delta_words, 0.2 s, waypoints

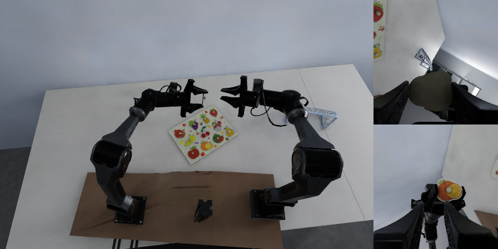R 142 668 474, -86 29 42, 7 88 -47, 26. L 56 718 488, 89 38 27, 22 -86 47, 60. Camera 976, -1 89 46, 100 1 0

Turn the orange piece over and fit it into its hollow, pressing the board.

R left 3 down 12 away 4 tipnear 1 close 1 L right 6 up 13 near 1 tipnear 1 cw 2 tipright 5 close 41
